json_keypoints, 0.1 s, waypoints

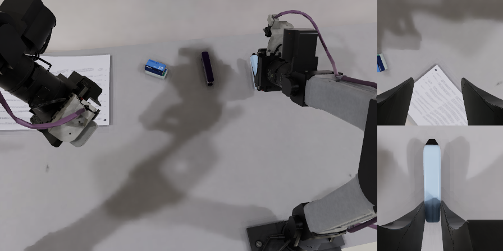R 395 -329 35, 70 0 -72, -2 -100 -2, 18. L 271 92 183, -24 -54 -81, -66 70 -27, 62. Camera 7 -7 715, 38 -15 -91, -18 -98 8
{"right": {"points": [312.0, -329.2, 121.6, 395.9, -309.7, 35.8, 395.1, -348.1, 35.0]}, "left": {"points": [300.4, 156.5, 279.8, 244.0, 120.6, 172.1, 298.4, 63.2, 194.0]}}

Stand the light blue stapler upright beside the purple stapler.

{"right": {"points": [333.2, -329.9, 126.7, 413.7, -320.5, 37.7, 413.5, -340.5, 37.6]}, "left": {"points": [299.6, 156.5, 280.9, 243.1, 120.8, 173.1, 297.5, 63.1, 195.1]}}
